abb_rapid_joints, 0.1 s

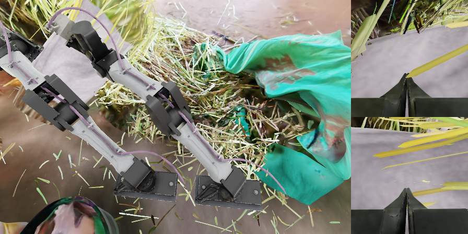R joints 54 150 144 4 6 -26, 463 430 366, 68 74 -5, 68 -59 44, 0. L joints 56 142 139 -26 35 -16, 443 621 327, 88 28 -39, 46 -73 51, 0. Camera -85 2 842, 45 8 -89, 10 -99 -4
T_ROB_R: MoveAbsJ [53.7,150.1,143.5,3.6,6.3,-25.5], vmax, fine, tool0;
T_ROB_R: g_MoveTo 0.0;
T_ROB_L: MoveAbsJ [56.4,142.0,139.0,-25.5,34.9,-16.3], vmax, fine, tool0;
T_ROB_L: g_MoveTo 0.0;

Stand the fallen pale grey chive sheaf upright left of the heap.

T_ROB_R: MoveAbsJ [52.9,151.7,143.2,2.6,7.0,-25.1], vmax, fine, tool0;
T_ROB_L: MoveAbsJ [55.4,142.0,137.5,-23.6,37.0,-16.9], vmax, fine, tool0;
